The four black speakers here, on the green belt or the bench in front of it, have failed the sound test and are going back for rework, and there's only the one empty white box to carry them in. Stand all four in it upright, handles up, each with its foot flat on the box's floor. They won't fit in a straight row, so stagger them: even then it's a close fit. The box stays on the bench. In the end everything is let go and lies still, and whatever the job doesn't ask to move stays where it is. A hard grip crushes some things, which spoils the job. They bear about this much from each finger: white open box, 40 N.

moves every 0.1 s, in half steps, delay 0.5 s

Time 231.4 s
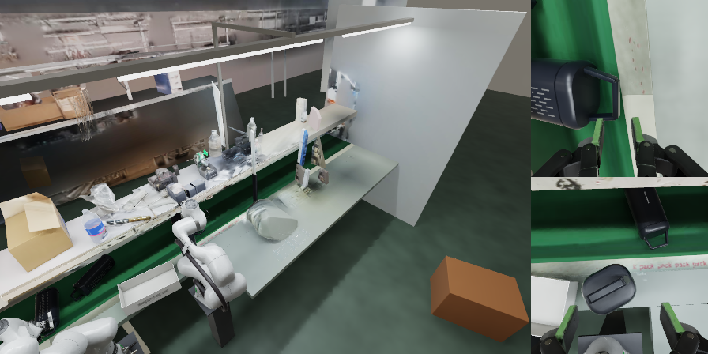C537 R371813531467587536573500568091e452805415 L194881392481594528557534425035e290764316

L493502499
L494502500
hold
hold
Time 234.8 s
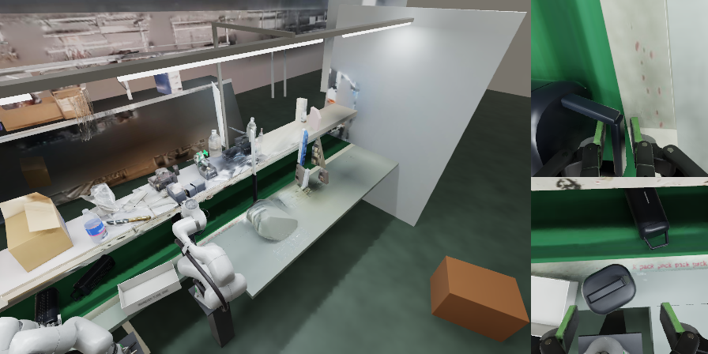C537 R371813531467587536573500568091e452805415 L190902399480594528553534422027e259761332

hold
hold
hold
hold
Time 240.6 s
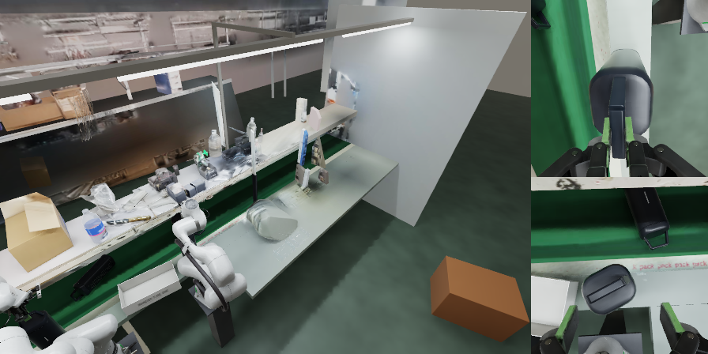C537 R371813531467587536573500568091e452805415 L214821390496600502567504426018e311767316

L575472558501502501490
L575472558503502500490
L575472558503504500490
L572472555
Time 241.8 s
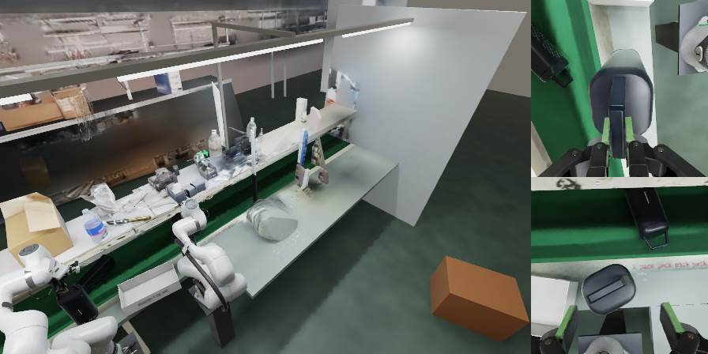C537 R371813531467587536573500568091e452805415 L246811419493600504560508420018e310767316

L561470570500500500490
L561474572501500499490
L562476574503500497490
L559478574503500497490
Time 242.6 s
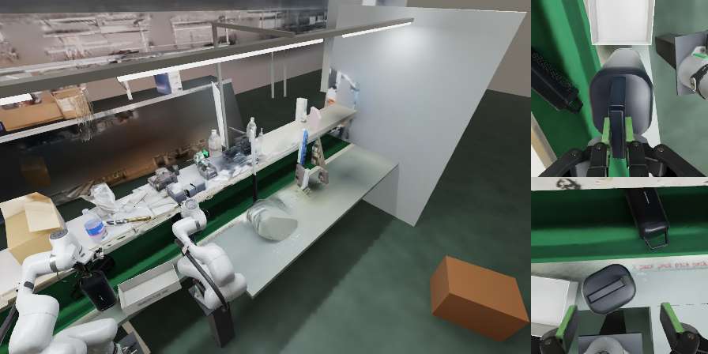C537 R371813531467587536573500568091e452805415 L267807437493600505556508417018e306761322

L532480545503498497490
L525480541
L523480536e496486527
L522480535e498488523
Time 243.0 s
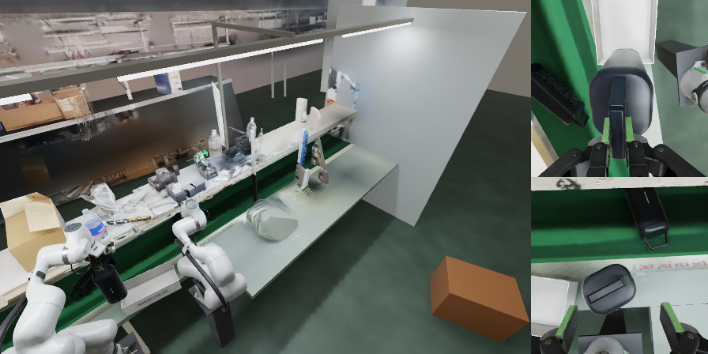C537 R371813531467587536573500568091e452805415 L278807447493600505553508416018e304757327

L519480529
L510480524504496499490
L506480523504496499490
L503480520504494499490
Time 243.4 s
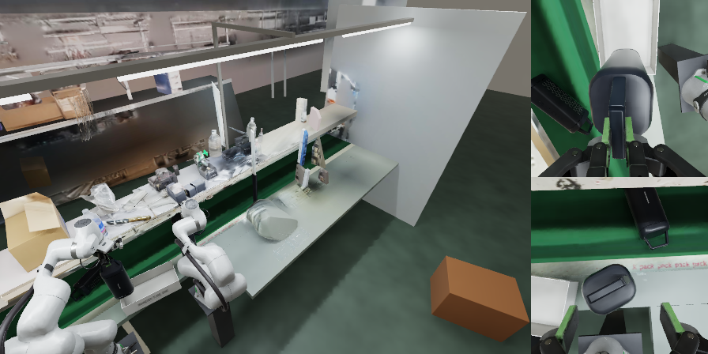C537 R371813531467587536573500568091e452805415 L284807454493600505552508415018e303754332

L506480520504494499490
L506480520504494499490
L502480516504494499490
L497480511504494499490
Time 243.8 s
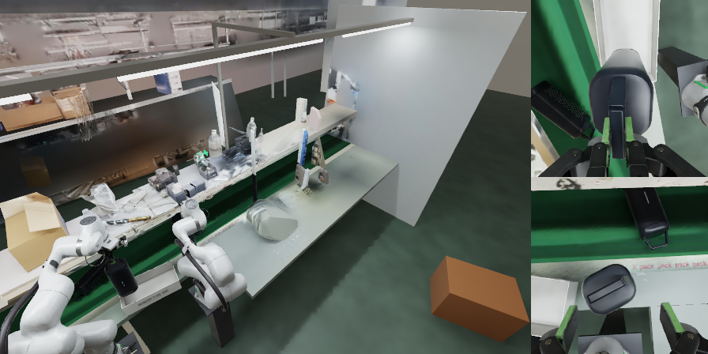C537 R371813531467587536573500568091e452805415 L288807457494600505551508414018e303752335

L495480509504494499490
L493480507504494499490
L493480507504494499490
L493482507504494499490
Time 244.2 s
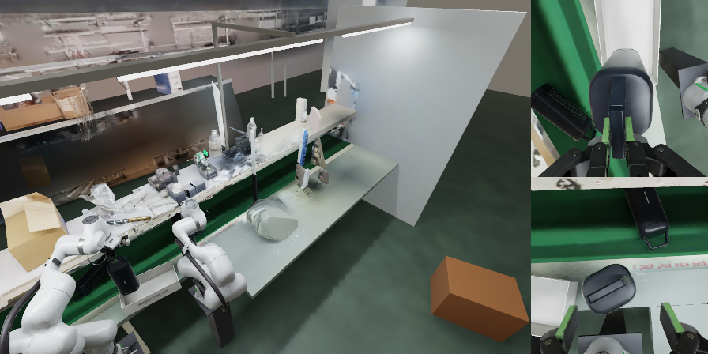C537 R371813531467587536573500568091e452805415 L290807459494600506551508414018e303752336

L493484504
L493488502
L494494500
hold
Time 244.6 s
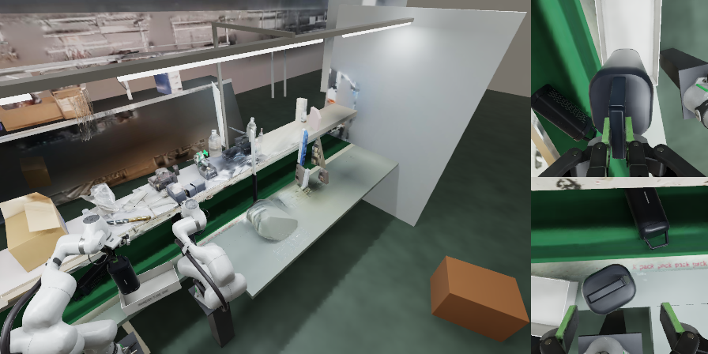C537 R371813531467587536573500568091e452805415 L290806460494600506551508414018e303751337

hold
hold
hold
hold
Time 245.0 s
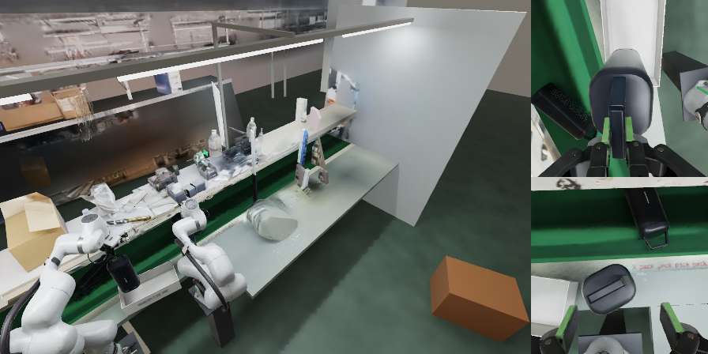C537 R371813531467587536573500568091e452805415 L290804461494600508553510416018e303751337

hold
L497502497
L497502497
L497502497
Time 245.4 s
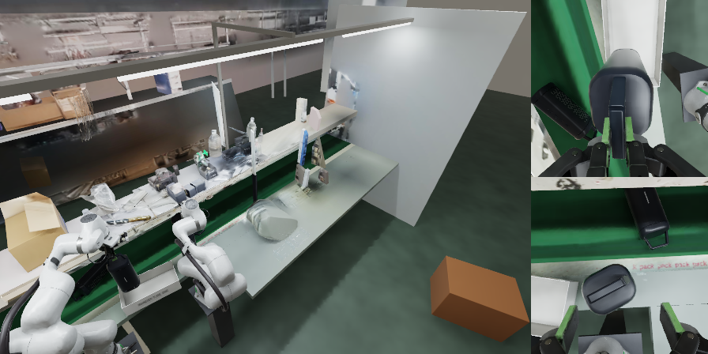C537 R371813531467587536573500568091e452805415 L290804461495600508553510416018e302751337

hold
L496514499
L494528500
L493546502
L494560506
L489572509
L486578509504502504490
L480582506504502504490
L477580503504502504490
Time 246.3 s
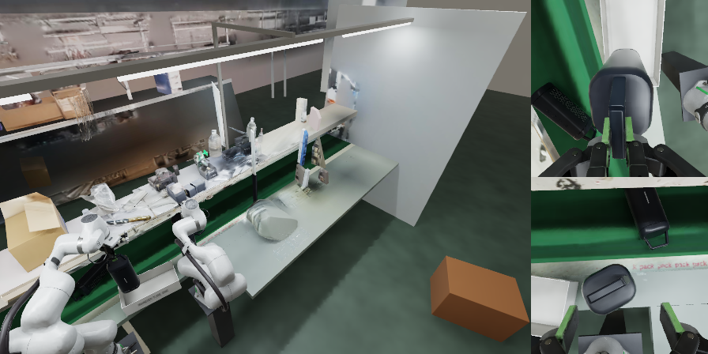C537 R371813531467587536573500568091e452805415 L290806460494600507553509416018e302751337

L482558502504502504490
L483550500504502504490
L483544500504502504490
L483542500506502506490
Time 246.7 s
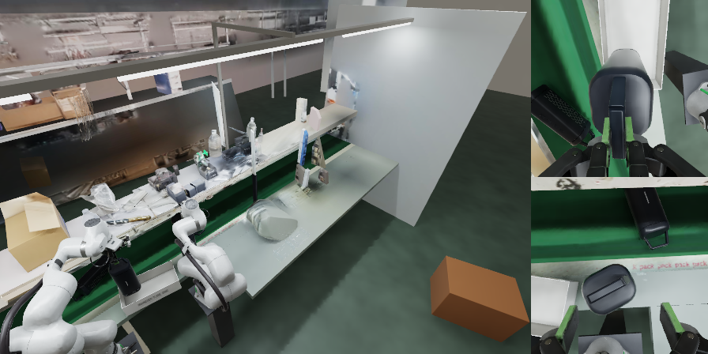C537 R371813531467587536573500568091e452805415 L288815461494600506553508416018e302751338

L486532500504502504490
L487530499504502504490
L489526500
L489526500504502504490
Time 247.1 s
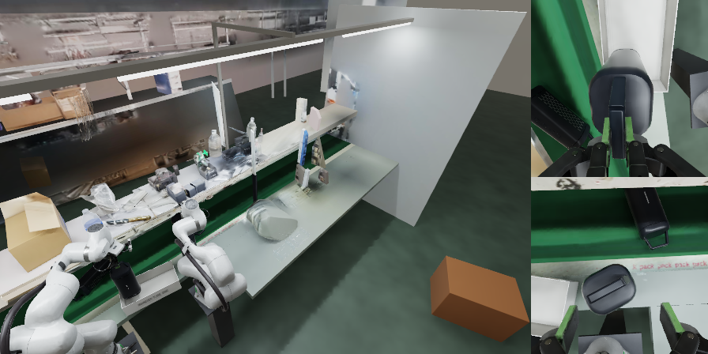C537 R371813531467587536573500568091e452805415 L286825461493600506553509416018e302751338

L489524500
L490518499
L492518500
L492520500
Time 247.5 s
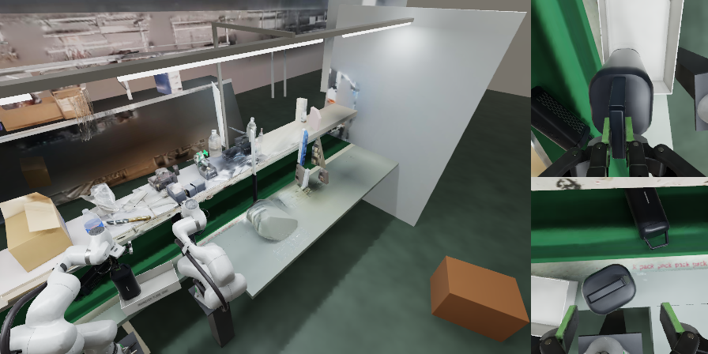C537 R371813531467587536573500568091e452805415 L285829462492599506553510416018e302751338

L492520500
L493516499
L493514499
L493514499
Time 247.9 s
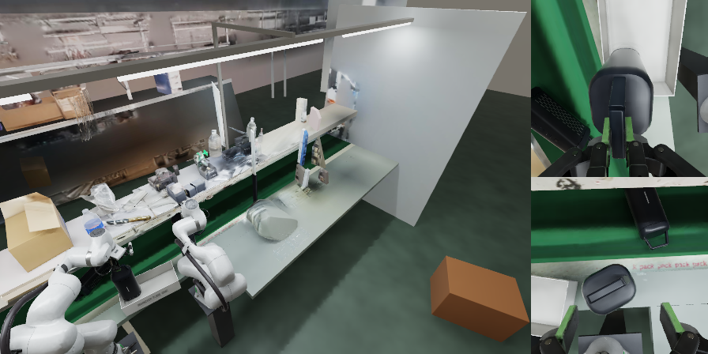C537 R371813531467587536573500568091e452805415 L285832462491599507553510416018e302751338

L493514499
L493514499
L493514499
L494514497503500503535
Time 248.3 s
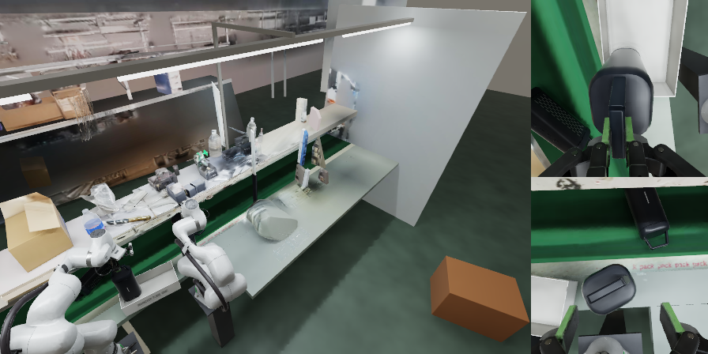C537 R371813531467587536573500568091e452805415 L285833462491599507553510416018e302751339

L496514496500500503534
L497514494499500501534
L498510490497500500526
L500506492497500500516
L501500493497500500507
L501498496
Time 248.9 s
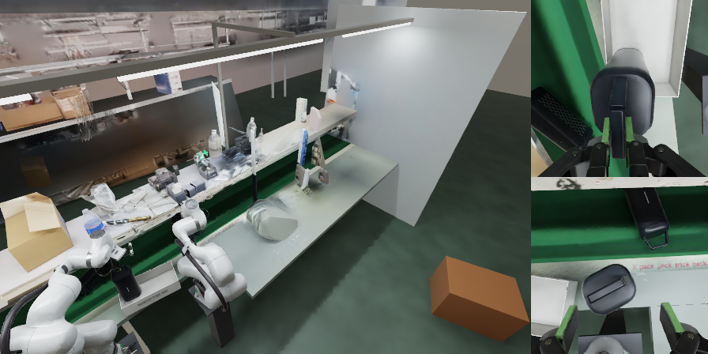C537 R371813531467587536573500568091e452805415 L284833463490599509552513416022e302751338

L501498496
L501498496
L501498496
L501498496
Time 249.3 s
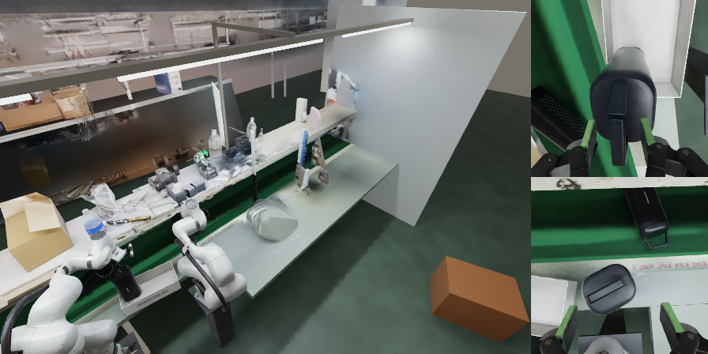C537 R371813531467587536573500568091e452805415 L283835462489599509553513416053e303751338

hold
hold
hold
hold
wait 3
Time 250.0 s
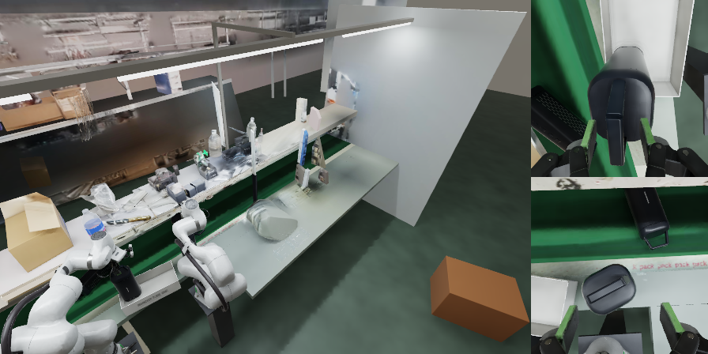C537 R371813531467587536573500568091e452805415 L284835461489599508553513416053e303751338

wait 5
L496462496501498496500
L488422489504496493500
L471432469508490486500
L455460449512484479500
L451496436514482474500
L449528432515484473500
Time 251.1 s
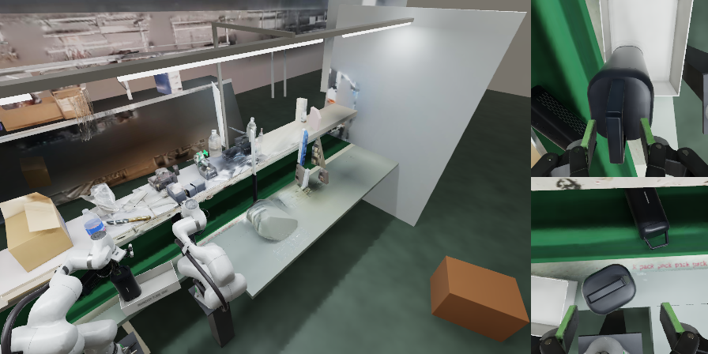C537 R371813531467587536573500568091e452805415 L284834461489599508552513416053e303751337

L455550432516484474500
L459560433518484476500
L461566440521484478500
L462568447524484478500
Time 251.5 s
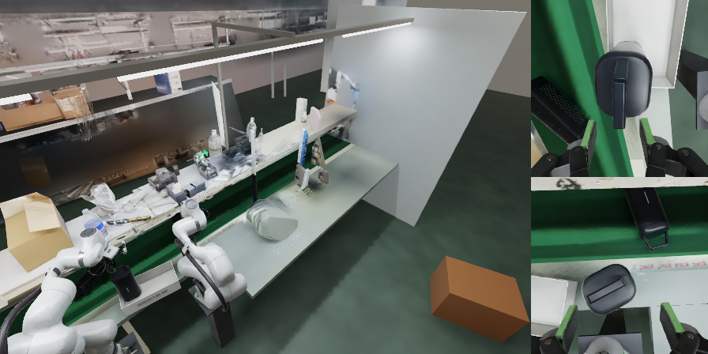C537 R371813531467587536573500568091e452805415 L278825458494599510558512419053e303753333

L462570453524484478500
L462572455525484480500
L461572457525484480500
L461572460524484481500
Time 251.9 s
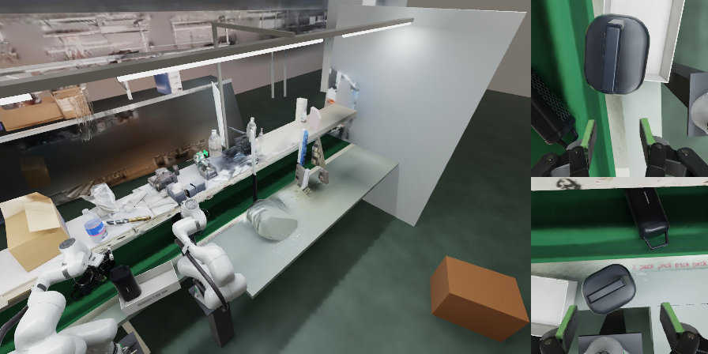C537 R371813531467587536573500568091e452805415 L269830447504599514565508425053e305759325

L457570464525484483500
L454570467525484483500
L450570468524482484500
L444570471522482485500
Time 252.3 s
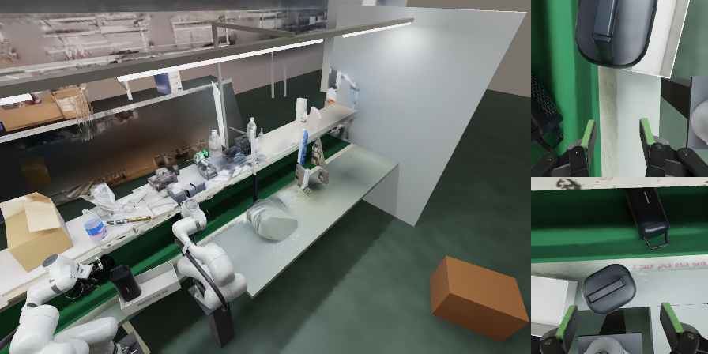C537 R371813531467587536573500568091e452805415 L261840439512597522572506431053e308764318

L437570476521480487500
L432572479518480487500
L426572485518480487500
L421572487515480487500
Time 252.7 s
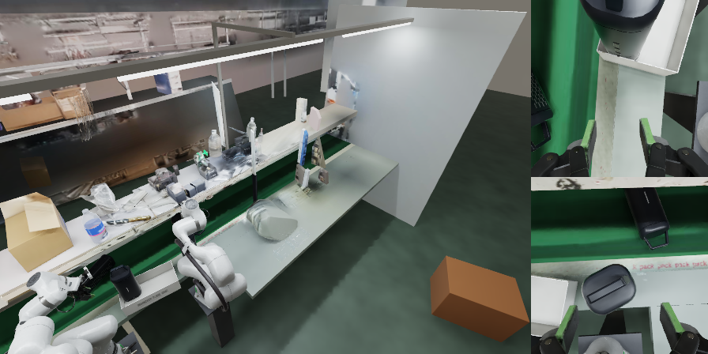C537 R371813531467587536573500568091e452805415 L253849432520592533578506437053e311767316

L419570492515480487500
L414560500514480486500
L408556506512482487500
L404552510510484487500
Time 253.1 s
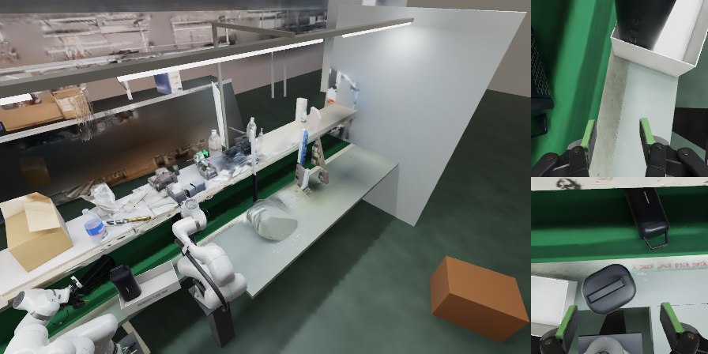C537 R371813531467587536573500568091e452805415 L244857428523586545584507446053e310765317

L401552513508484489500
L397550515507484490500
L397548515507484490500
L397546518507486490500
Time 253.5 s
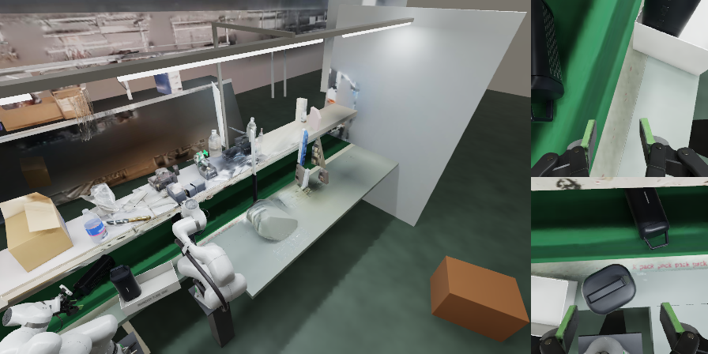C537 R371813531467587536573500568091e452805415 L233865425523579556589506454053e300761321

L400546520508486491500
L407544522507488493500
L428536517504490496500
L442534522503490494500
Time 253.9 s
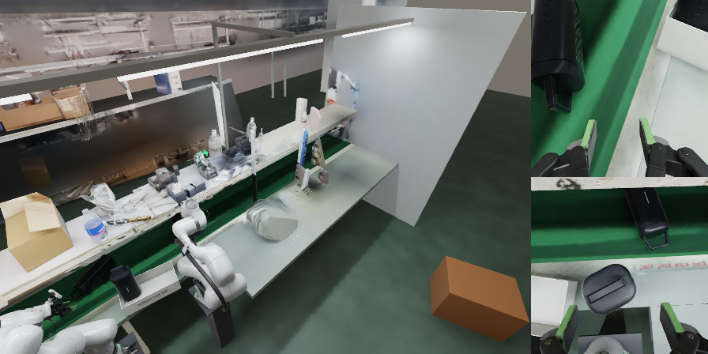C537 R371813531467587536573500568091e452805415 L219870427524573564592504461053e283758325

L454532525504490496500
L461532526504490496500
L468528528506490497500
L472526526506492497500
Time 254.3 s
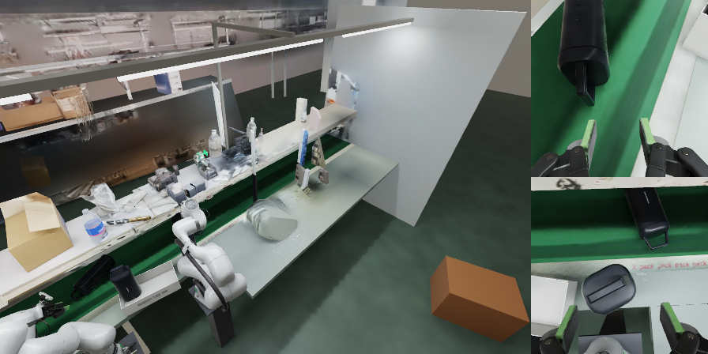C537 R371813531467587536573500568091e452805415 L206875429524569569594502466053e268760328

L476522522506492497500
L478522520506492497500
L478520520506492497500
L481522520506492497500
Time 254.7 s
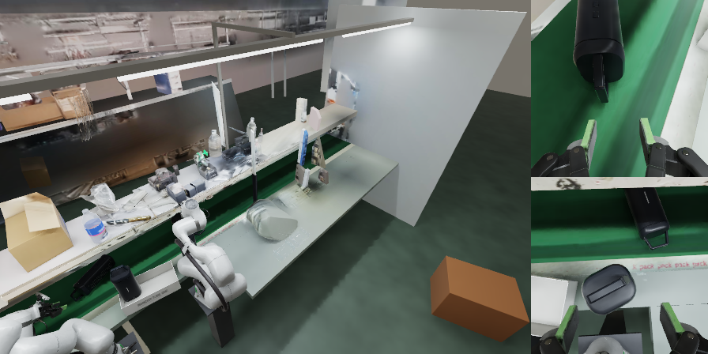C537 R371813531467587536573500568091e452805415 L200878432523568570595501468053e260762330

L482520519504492496500
L485518516503492497500
L488516513503494497500e479522491
L492514511501494499500e481518490
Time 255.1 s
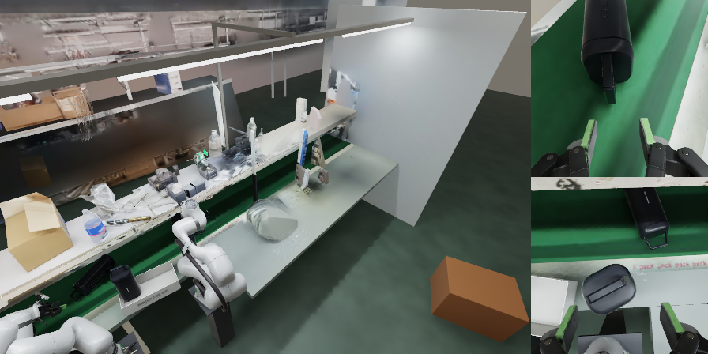C537 R371813531467587536573500568091e452805415 L197880434523566571595501469053e256764330

L493514510501494499500
L495516509500494497500
L494516506
L497514506
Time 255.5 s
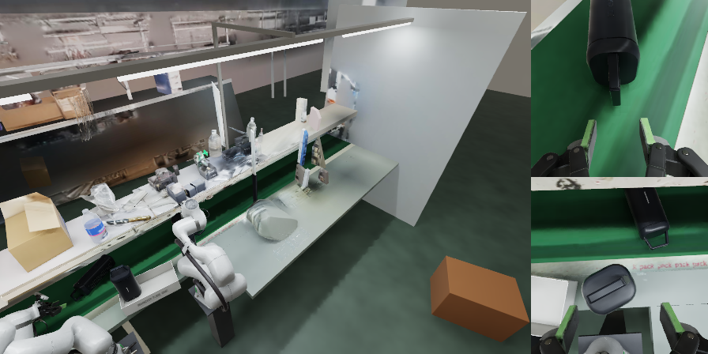C537 R371813531467587536573500568091e452805415 L195881435523565573595501470053e253766330

L499508504
L499504501
hold
hold
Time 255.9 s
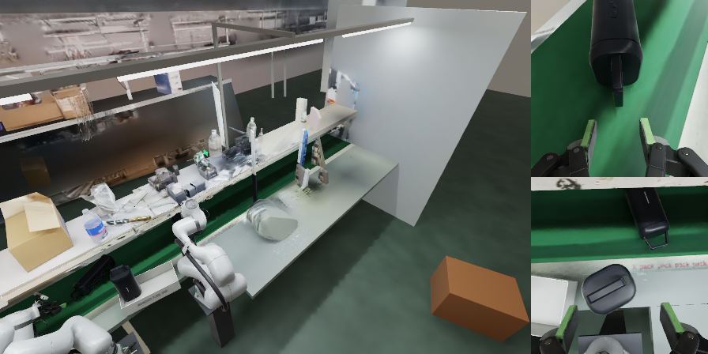C537 R371813531467587536573500568091e452805415 L195881436522564573596501471053e252767329

hold
hold
L509516522
L518534545
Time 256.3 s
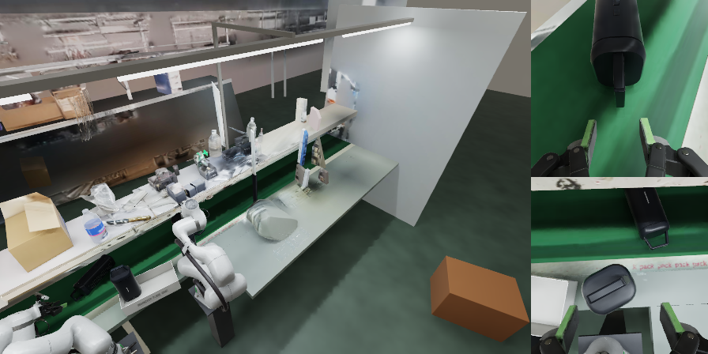C537 R371813531467587536573500568091e452805415 L194883436522564574596500472053e251769328

L524542556
L528548563
L524546556
L518542548
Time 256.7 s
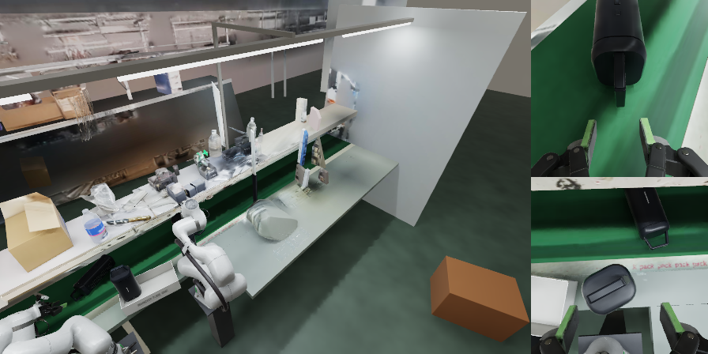C537 R371813531467587536573500568091e452805415 L194883436521564574596499473053e250769329

L513532538
L508526530
L505520524
L500516520
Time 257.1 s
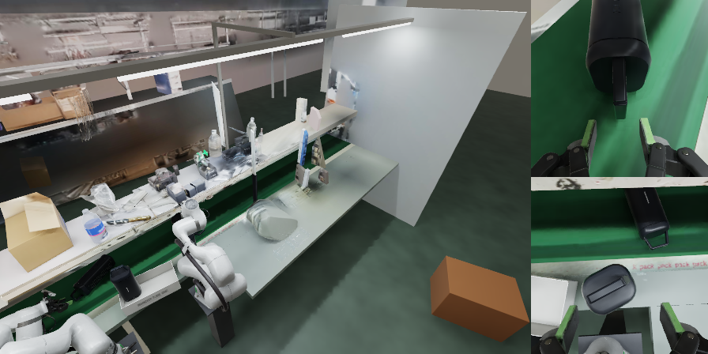C537 R371813531467587536573500568091e452805415 L197889444522565573596500472053e244772331

L500512517
L497510514
L499510513
L499510513
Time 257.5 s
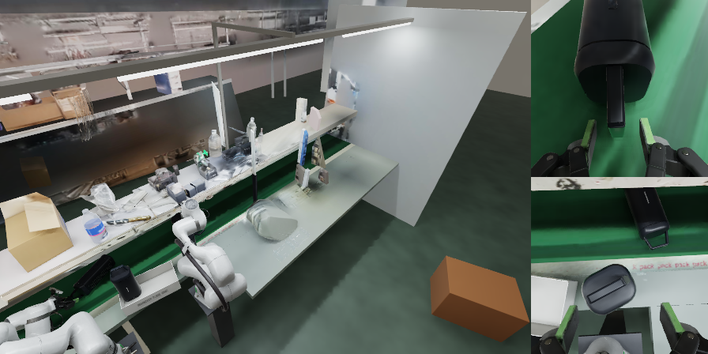C537 R371813531467587536573500568091e452805415 L200894450522565573596499472053e238777334

L499510513
L499506510
L496504507
L494500503
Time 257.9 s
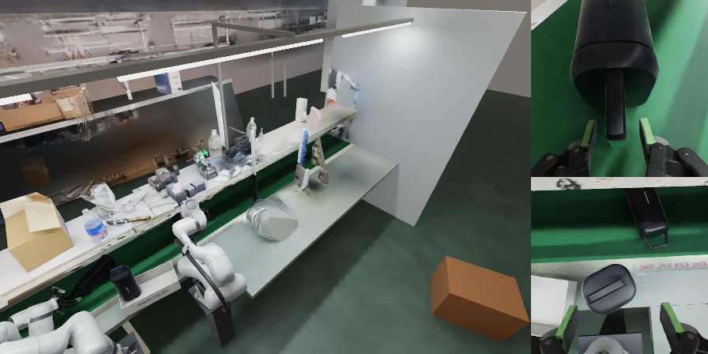C537 R371813531467587536573500568091e452805415 L200896453522565573596499472053e235779335

L494500500
L496500499500498503460
L496500499500498503460
L499500499501500501460
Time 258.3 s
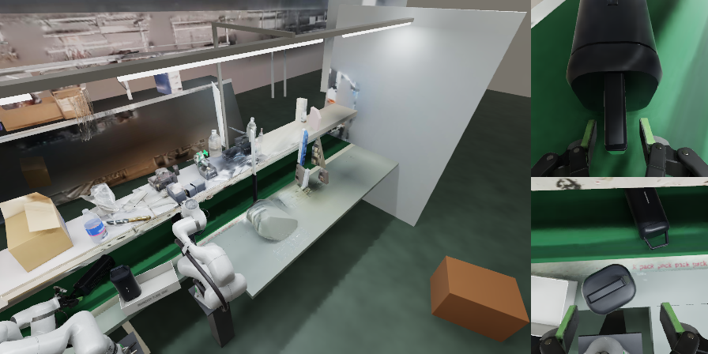C537 R371813531467587536573500568091e452805415 L201898454522564573596499472053e234780336

L500498500501500501461
L500498500501500501470
L500498500501500501480
L500498500501500501484
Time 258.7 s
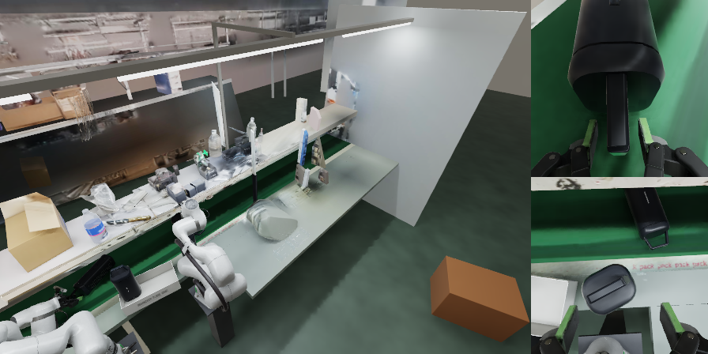C537 R371813531467587536573500568091e452805415 L200898455522564573596499473045e233781336

L500498500501500501484
L500498500501500501484
hold
hold
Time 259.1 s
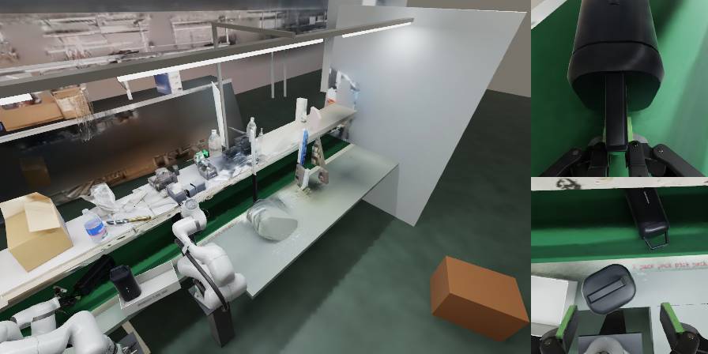C537 R371813531467587536573500568091e452805415 L200898455521564573596499473017e234781336

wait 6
L504482479497500503490
L506464459492500506490
L520444425483500509490
L533428390476502510490
L546432375471502510490
L557448369465504508490
L564466373462504505490
L556488407467504499490
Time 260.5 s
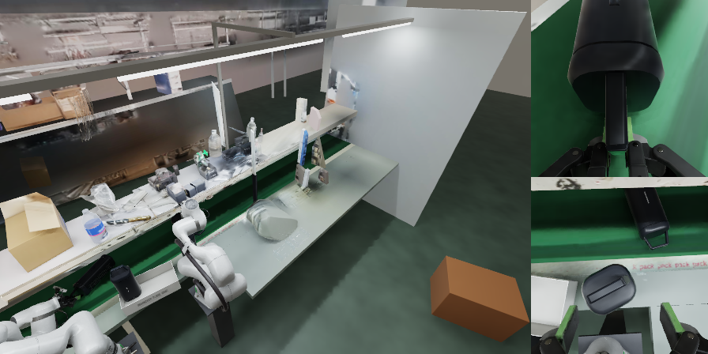C537 R371813531467587536573500568091e452805415 L200896454521564574596500473017e236779335

L555492411467506499490
L555488414469506501490
L558478405469508501490e627456509
L549490420473506499490
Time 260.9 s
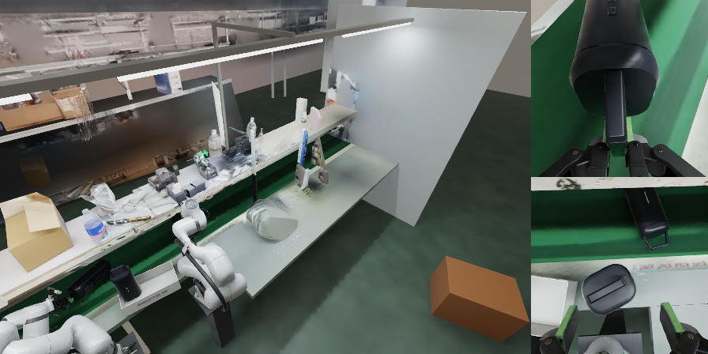C537 R371813531467587536573500568091e452805415 L203884441515570570596506473017e253766331

L555478406473508499490
L563462394470510502490
L567434381468512505490
L568416377466512506490
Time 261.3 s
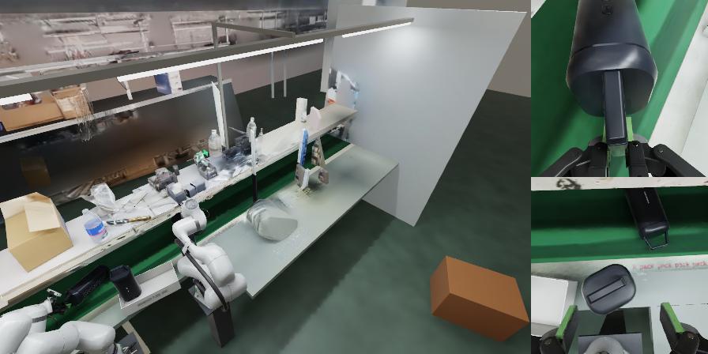C537 R371813531467587536573500568091e452805415 L208879431513578561595507470017e270756334

L560396386468510508490
L556382396468510511490
L545370410468510511490
L532360417465508511490
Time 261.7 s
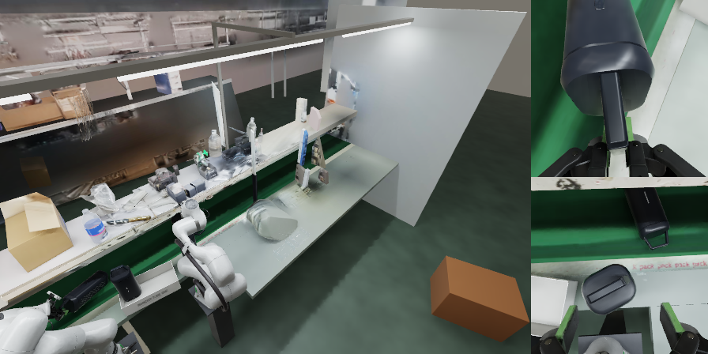C537 R371813531467587536573500568091e452805415 L213874418513586549593506465017e287753334

L520372433469506509490
L510386443470504508490
L506402450473502505490
L502408455472500503490
